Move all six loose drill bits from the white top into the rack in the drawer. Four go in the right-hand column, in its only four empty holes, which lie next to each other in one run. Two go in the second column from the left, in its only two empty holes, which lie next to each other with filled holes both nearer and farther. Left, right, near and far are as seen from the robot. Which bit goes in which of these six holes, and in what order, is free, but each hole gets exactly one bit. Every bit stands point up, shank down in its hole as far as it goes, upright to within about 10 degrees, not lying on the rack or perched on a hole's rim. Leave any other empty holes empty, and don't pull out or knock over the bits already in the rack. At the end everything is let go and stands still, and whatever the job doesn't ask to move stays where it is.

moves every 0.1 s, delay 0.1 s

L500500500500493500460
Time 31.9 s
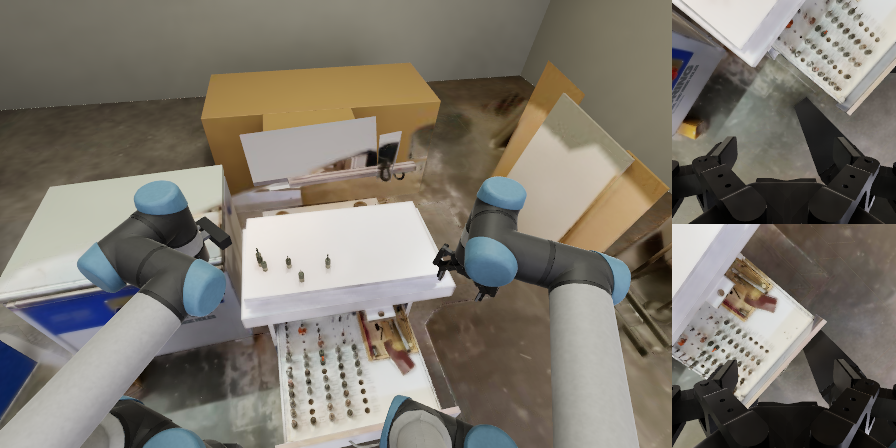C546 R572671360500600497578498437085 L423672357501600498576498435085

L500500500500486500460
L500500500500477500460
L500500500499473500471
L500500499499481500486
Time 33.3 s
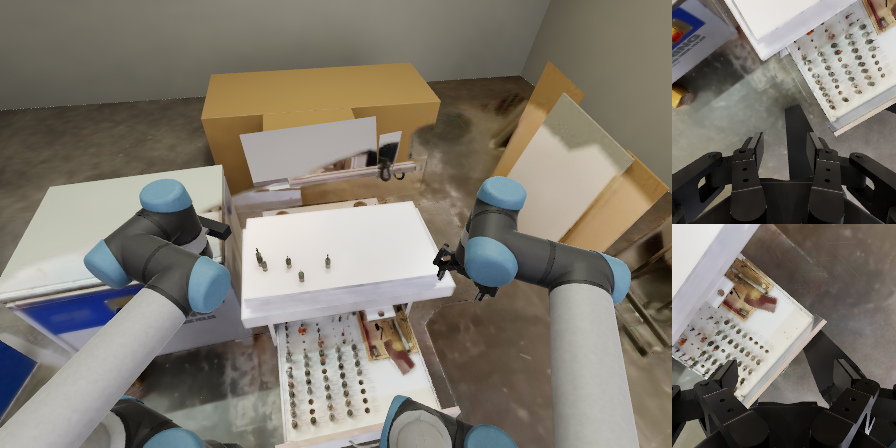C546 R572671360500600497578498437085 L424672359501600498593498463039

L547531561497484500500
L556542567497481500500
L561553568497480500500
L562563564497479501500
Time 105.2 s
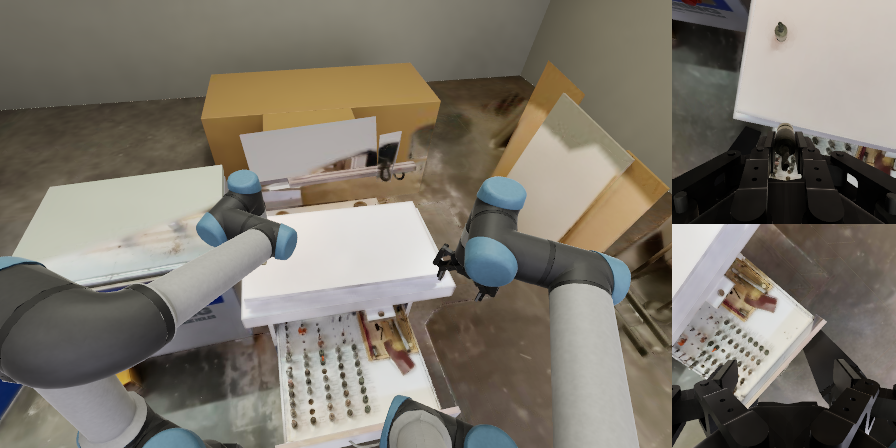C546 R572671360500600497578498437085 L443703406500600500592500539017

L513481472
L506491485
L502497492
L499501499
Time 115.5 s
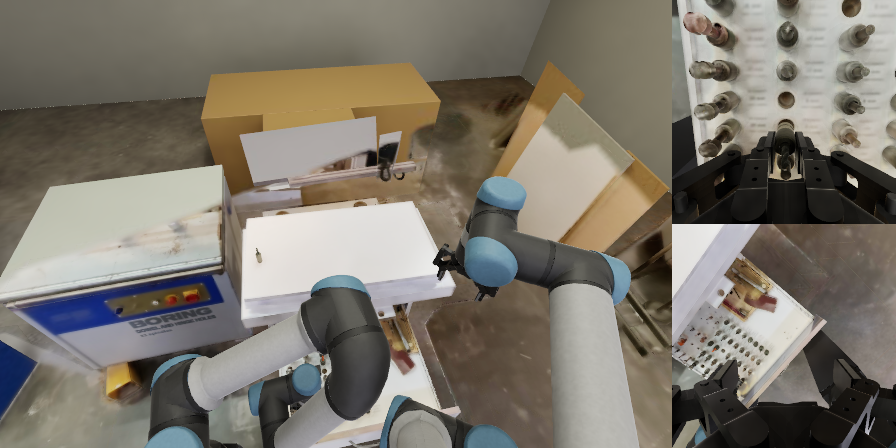C546 R572671360500600497578498437085 L480805329500600500598500519017

L499504500
L500504500
L500504501
L500504501
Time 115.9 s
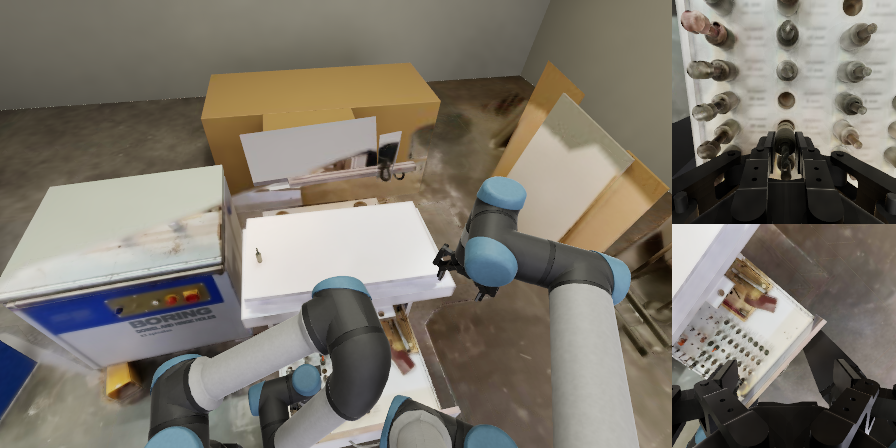C546 R572671360500600497578498437085 L480806328500600500598500519017

L500504501
L500505500
L500505500
L499504500
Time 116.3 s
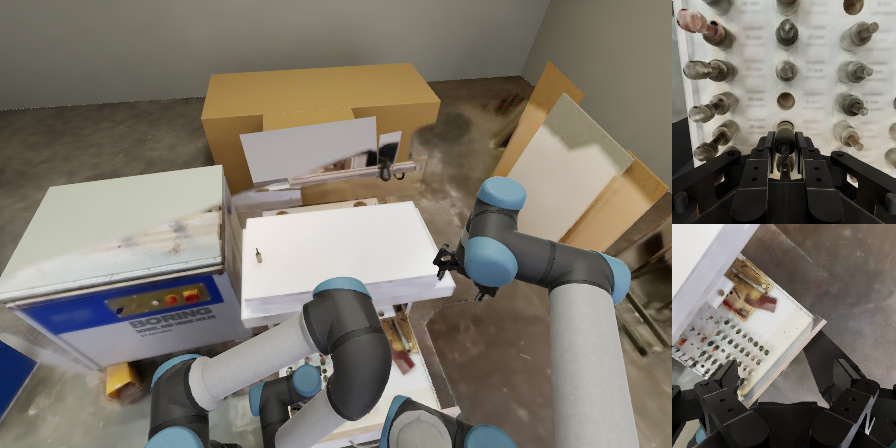C546 R572671360500600497578498437085 L480807328500600500598500519017

L500504501
L500504501
L500505501
L499505500
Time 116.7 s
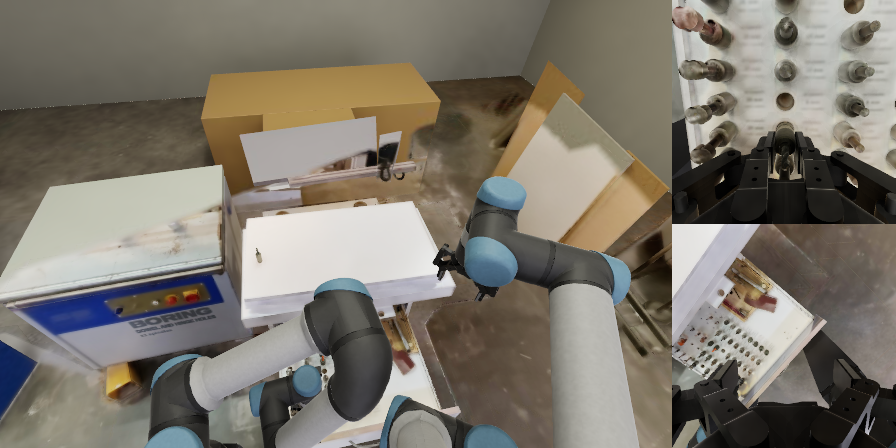C546 R572671360500600497578498437085 L480808329500600500598500519017

L499504500
L499504500
L500504501
L500505501
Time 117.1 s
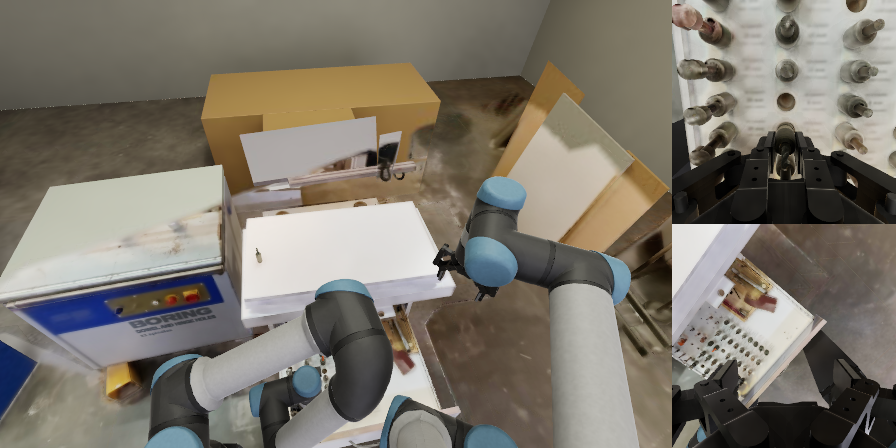C546 R572671360500600497578498437085 L480808328500600500598500519017

L500505501
L499504500
L499504500
L499504500
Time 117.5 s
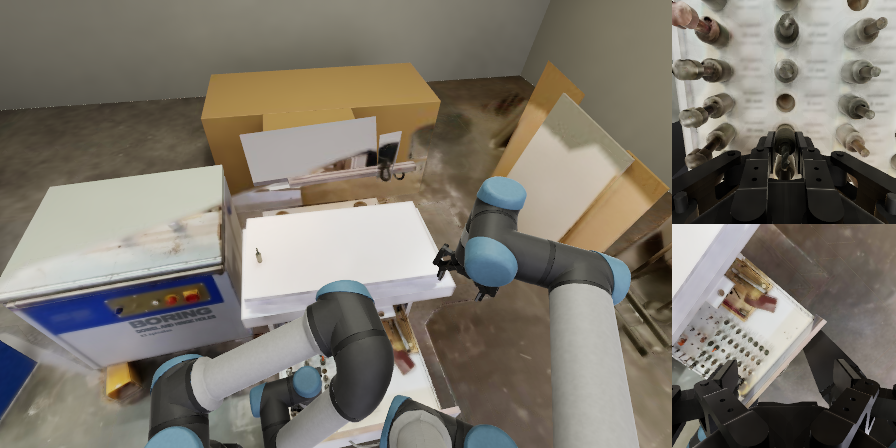C546 R572671360500600497578498437085 L480809329500600500598500519017

L499505500
L499504501
L500504501
L500503501
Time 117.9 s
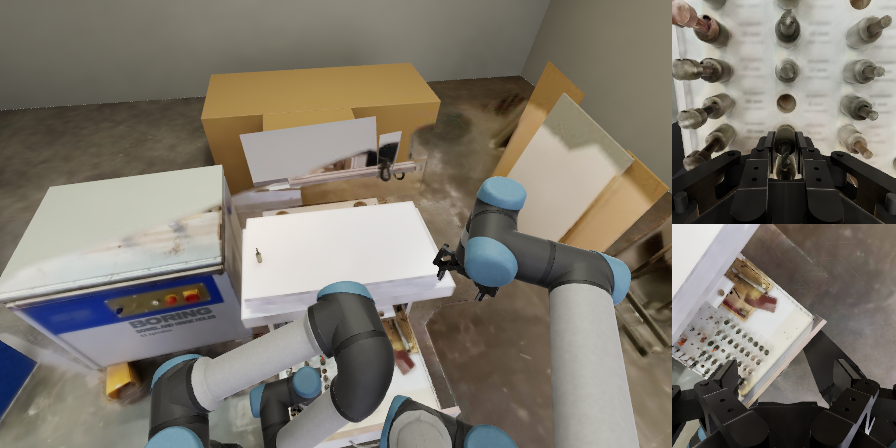C546 R572671360500600497578498437085 L480810329500600500598500519017

L500502500
hold
L499502500
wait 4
L500500500500501500514
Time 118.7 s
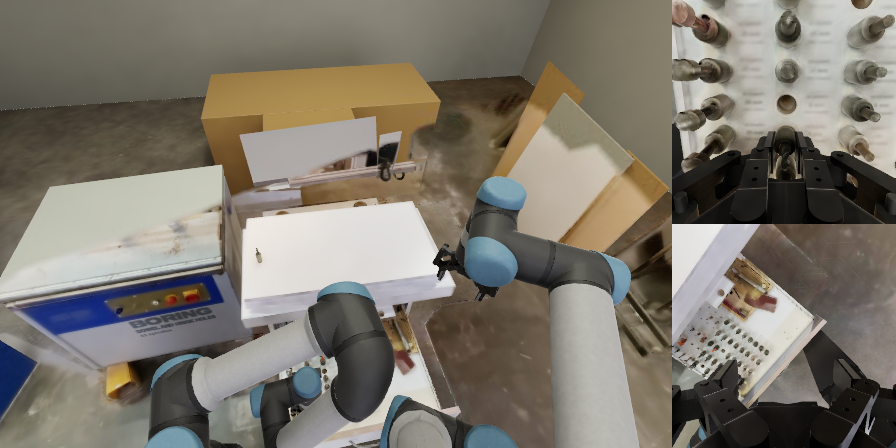C546 R572671360500600497578498437085 L480811329500600500598500519017

L500500500500501500513
L500500500500500500513
L500500500500500500506
hold
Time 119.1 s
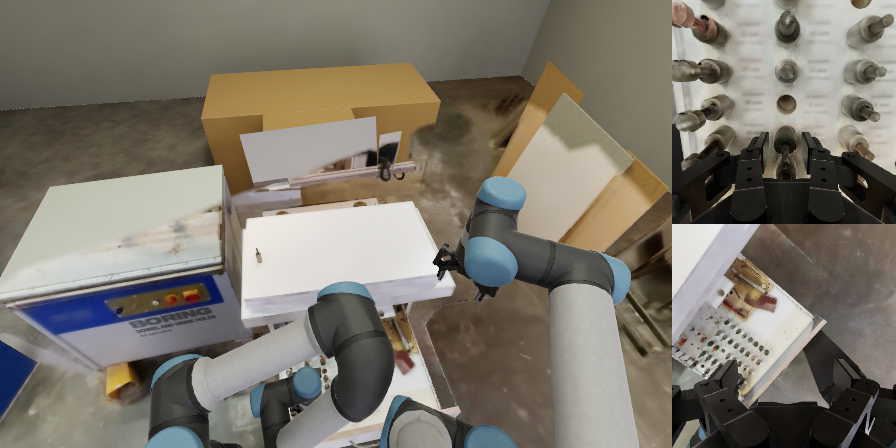C546 R572671360500600497578498437085 L480811329500600500598500519030

hold
hold
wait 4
L500491500
L500482500
